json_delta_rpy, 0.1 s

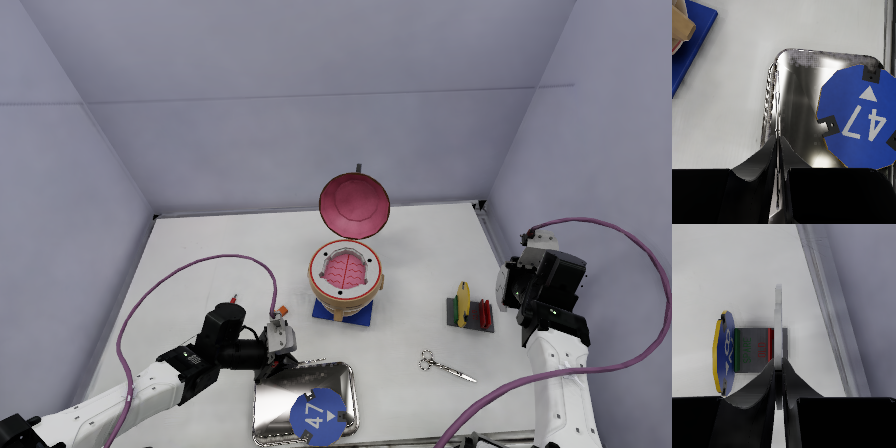R 324 -444 206, 79 -23 -57, -23 -97 6, 5. L 211 49 110, 12 -87 -49, -99 -16 5, 4. Camera -46 -53 878, 65 -1 -76, -4 -100 -2

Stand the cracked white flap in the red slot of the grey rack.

{"right": {"position": {"x": -2.1, "y": 0.0, "z": -8.6}, "rotation": {"roll": 0.1, "pitch": 0.6, "yaw": -0.1}, "grip": 0.00}, "left": {"position": {"x": -1.7, "y": 0.9, "z": -6.1}, "rotation": {"roll": -0.1, "pitch": 0.3, "yaw": -0.1}, "grip": 0.00}}
